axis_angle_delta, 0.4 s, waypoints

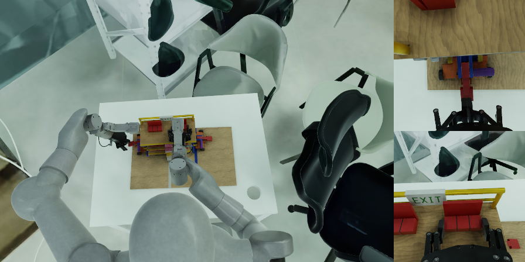R 518 5 156, 87 -3 -49, -2 -100 3, 59. L 519 247 63, 6 -37 -93, -100 0 -6, 0. Camera 18 -35 1278, 40 -2 -92, -7 -100 -1

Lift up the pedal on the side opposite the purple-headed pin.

right position: 0.0 -2.2 0.0; rotation: -0.28 -0.82 0.50 0.3; gripper: 1.8
left position: 0.1 -2.9 0.1; rotation: -0.07 -0.78 0.62 0.2
